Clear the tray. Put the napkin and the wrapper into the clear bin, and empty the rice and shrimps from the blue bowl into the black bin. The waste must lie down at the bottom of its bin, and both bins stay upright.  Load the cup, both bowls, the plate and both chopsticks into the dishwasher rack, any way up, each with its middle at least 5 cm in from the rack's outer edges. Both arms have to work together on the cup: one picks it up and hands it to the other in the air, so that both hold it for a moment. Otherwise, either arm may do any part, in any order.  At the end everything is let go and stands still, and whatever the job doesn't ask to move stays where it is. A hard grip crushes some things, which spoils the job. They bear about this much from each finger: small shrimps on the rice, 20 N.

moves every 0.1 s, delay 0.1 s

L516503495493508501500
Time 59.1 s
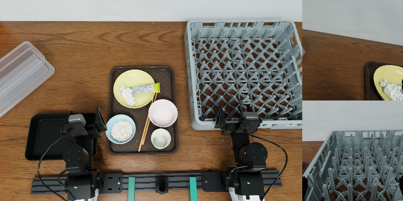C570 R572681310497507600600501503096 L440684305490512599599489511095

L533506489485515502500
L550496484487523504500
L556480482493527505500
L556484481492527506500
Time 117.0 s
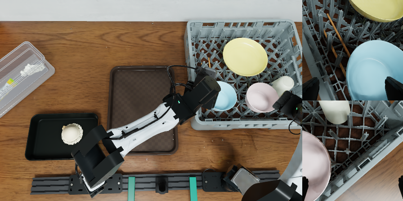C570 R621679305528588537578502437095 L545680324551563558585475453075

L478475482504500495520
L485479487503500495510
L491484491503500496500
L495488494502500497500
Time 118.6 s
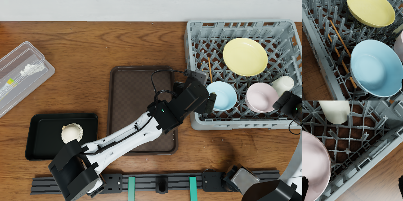C570 R621679305528588537578502437095 L539673320554559561583473452095

hold
hold
hold
hold
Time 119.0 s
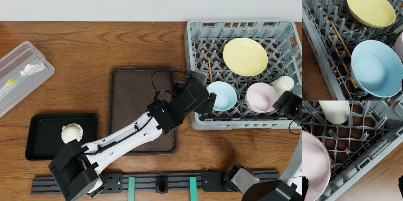C570 R621679305528588537578502437095 L539673320554559561584473452095

hold
hold
hold
hold
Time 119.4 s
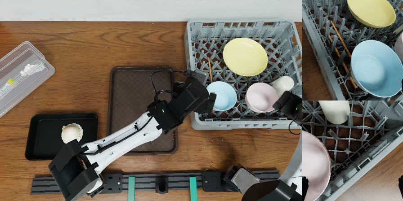C570 R621679305528588537578502437095 L539673320554559561584473452095

done
